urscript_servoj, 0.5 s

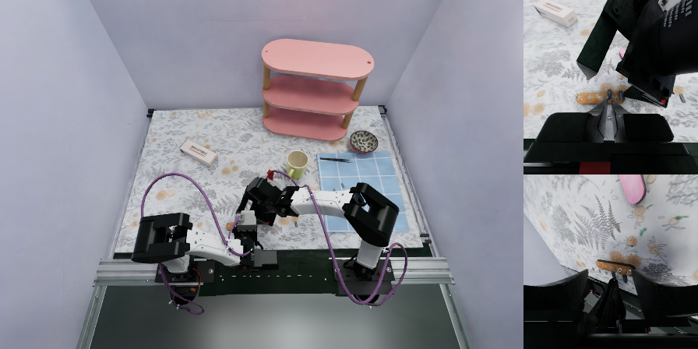R joints 60 103 61 -14 0 78, 186 89 47, 29 49 -82, -21 -80 -55, 88. L joints -89 90 38 -40 -70 -91, 150 93 50, 94 2 -34, 2 -100 -1, 7. Camera -177 29 949, 51 1 -86, 0 -100 -1
servoj([1.0553, 1.7912, 1.0724, -0.2452, 0.0069, 1.3623]) # right
rq_move(10) # right
servoj([-1.5558, 1.5695, 0.6652, -0.6987, -1.2158, -1.5941]) # left
rq_move(237) # left

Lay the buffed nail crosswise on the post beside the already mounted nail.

servoj([1.0542, 1.8049, 1.0722, -0.2491, 0.0056, 1.3605]) # right
rq_move(8) # right
servoj([-1.5557, 1.5736, 0.6677, -0.7040, -1.2159, -1.5993]) # left
rq_move(200) # left
